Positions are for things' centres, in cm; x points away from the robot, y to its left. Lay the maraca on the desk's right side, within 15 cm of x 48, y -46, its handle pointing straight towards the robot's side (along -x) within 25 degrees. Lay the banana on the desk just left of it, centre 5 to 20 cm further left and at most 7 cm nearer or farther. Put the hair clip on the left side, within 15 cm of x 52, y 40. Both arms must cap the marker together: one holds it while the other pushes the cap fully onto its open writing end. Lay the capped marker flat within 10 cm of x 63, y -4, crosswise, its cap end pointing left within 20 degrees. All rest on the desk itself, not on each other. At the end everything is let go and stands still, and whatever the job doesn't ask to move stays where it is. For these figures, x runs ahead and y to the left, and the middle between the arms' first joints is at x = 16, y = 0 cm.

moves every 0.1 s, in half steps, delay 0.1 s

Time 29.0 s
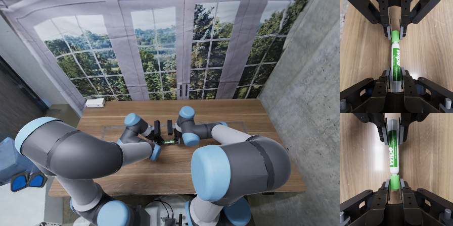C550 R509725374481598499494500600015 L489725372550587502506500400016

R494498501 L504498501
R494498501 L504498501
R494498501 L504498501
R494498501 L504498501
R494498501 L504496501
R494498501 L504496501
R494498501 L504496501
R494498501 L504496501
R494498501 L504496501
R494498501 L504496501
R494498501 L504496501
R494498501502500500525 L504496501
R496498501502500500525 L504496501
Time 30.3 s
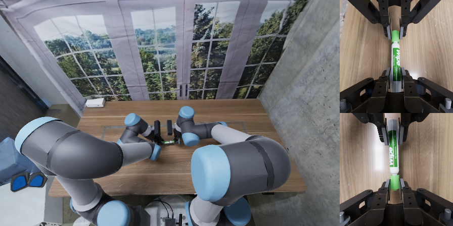C550 R509725374482598499495500600015 L489725372550587502506499400016

R496498501500500502525 L504496501
R498498500500500502515 L504496501
R508498499
R520496499
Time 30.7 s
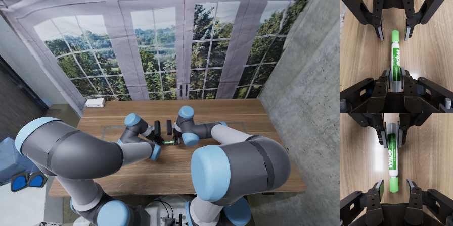C550 R509725374481598499494500600040 L489725372550587502505499400016

R541490499 L504498503502512500490
R555486497 L507498505502524500490
R592476495 L517500507502554500490
R618470496 L521500510500574500490
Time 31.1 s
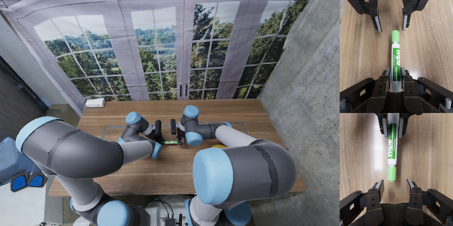C550 R516723374481598499494500600040 L490725372550587497495500400016

R643462494 L526500513500594500490
R647462494 L528502515500600500490
R649460493 L530502515500604500490
R649462493 L530502515500606500490
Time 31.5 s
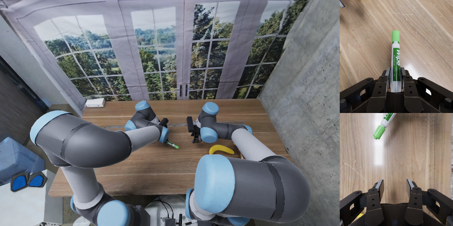C550 R541716373481598499494500600040 L496724374540587470441500420016

R649460493 L528502515500604500490
R651460495 L528504515500604500490
R651458495 L528504515500604500490
R651458495 L530504515500606500490
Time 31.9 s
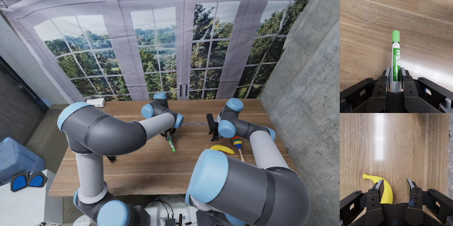C550 R568709372481598499495500600040 L501724377513587452403500474016

R641462493 L530504517500606500490
R631464494 L530504517500606500490
R596474494 L527504519500606502490
R568482495 L527504519500604502490
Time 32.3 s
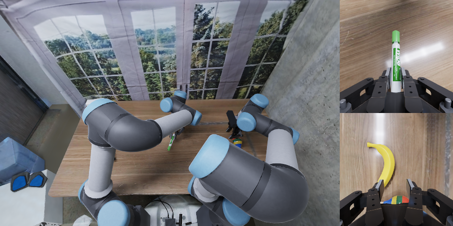C550 R592702372481598500495499600040 L507724380480587454409500540016

R531494497 L529506519500604502490
R514498498 L531508519500606500490
L531516519500602500490
L529524519500598500490
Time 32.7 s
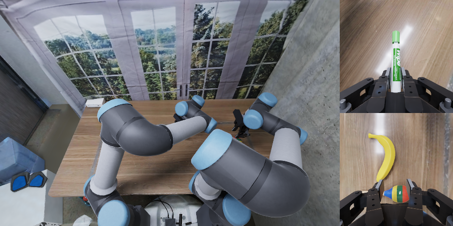C550 R598700372481598500495499600040 L512725383456587477454500589016

L520534514500570502490
L512540510500546500490
L503536505500516500490
L500532502500506500490
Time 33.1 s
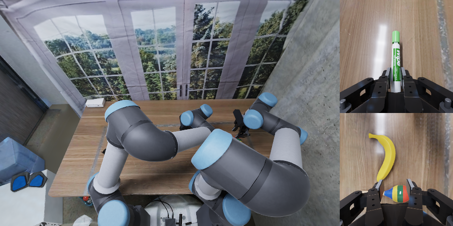C550 R598700371481598499495500600040 L516731386450587497493500600016

L496520499500500502524
L496514499500500502524
L496504499500500502524
L498504500500500500516
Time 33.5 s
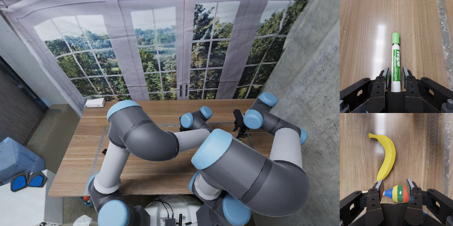C550 R598700371481598499495500600040 L516734386450587497494500600030

L498492500
L500484500
L502456500
L506438501
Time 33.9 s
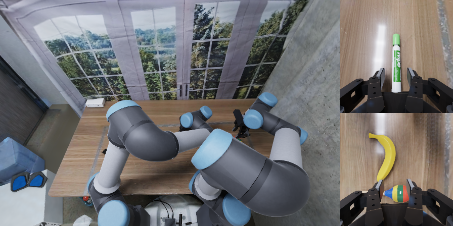C550 R599700371481598499495500600040 L516732386450587497494500600040

L516404503
L526386502
L526398502
L520428501
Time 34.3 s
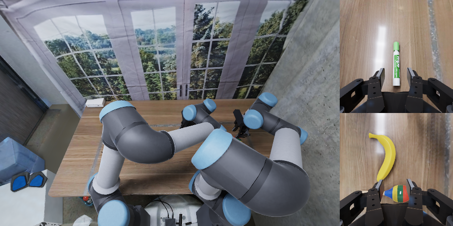C550 R599700371481598499495500600040 L519716386450586497495500600040

L510466502
L506484501
L502494500
L502494500
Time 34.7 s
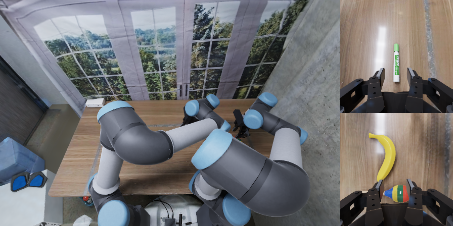C550 R599700371481598499495500600040 L521710386450586497495500600040

L500496502
L500498502
hold
hold
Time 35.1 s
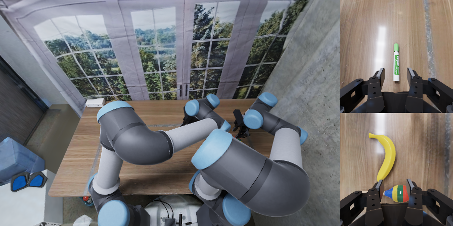C550 R599700371481598499495500600040 L521710386450587497494500600040

hold
hold
hold
hold
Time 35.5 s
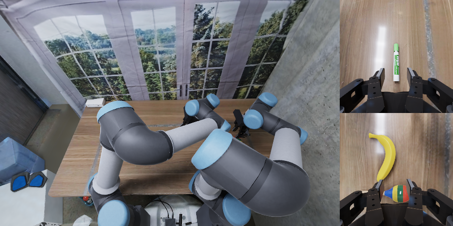C550 R599700371481598499495500600040 L521710386450587497495500600040

hold
hold
hold
hold
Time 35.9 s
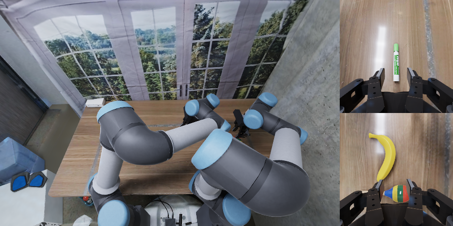C550 R599700371481598499495500600040 L521710386450587497494500600040

hold
hold
hold
hold
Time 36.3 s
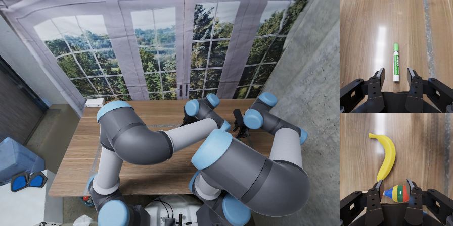C550 R599700371481598499495500600040 L521710386450587497494500600040

done
